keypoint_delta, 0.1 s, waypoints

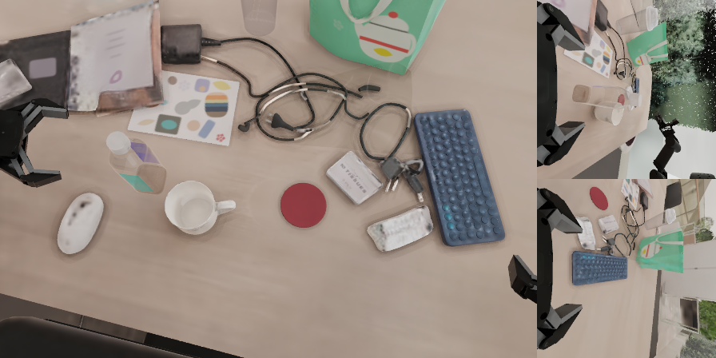R 406 628 88, -12 59 80, 99 5 11, 107. L -333 671 273, 94 33 4, 5 -3 -100, 107. Camera 810, 0 95 30, 100 0 0

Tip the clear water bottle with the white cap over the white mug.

L502504502498499495505498495
